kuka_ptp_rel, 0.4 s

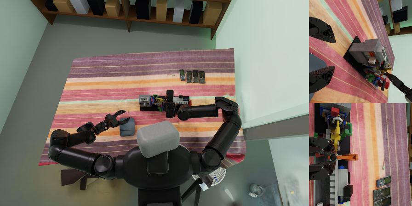R joints 101 -136 -69 -124 -119 -11 -73, 434 -108 140, 54 -4 -84, -7 -100 0, 15. L joints 102 106 38 -98 55 -35 -5, 353 225 85, 48 -73 -49, -83 -56 1, 57. Camera 66 0 1286, 30 0 -96, -5 -100 -2

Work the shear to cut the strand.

R: PTP_REL {A1 0.59, A2 0.11, A3 0.51, A4 -0.33, A5 1.80, A6 -1.00, A7 -0.11}
R: GRIP(0.0)
L: GRIP(58.1)
